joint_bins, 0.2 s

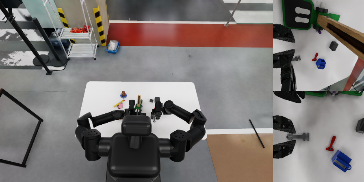R joints -53 -47 75 -95 -139 38 -71, 374 -178 22, 1 1 -100, -5 -100 -1, 21. L joints -44 35 -77 -101 107 17 33, 408 -81 46, 34 -61 -72, -25 -79 55, 21. Camera -189 -4 1384, 54 0 -84, 1 -100 1

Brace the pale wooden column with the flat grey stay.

129 129 129 130 130 128 130 61 128 128 128 128 128 128 128 60
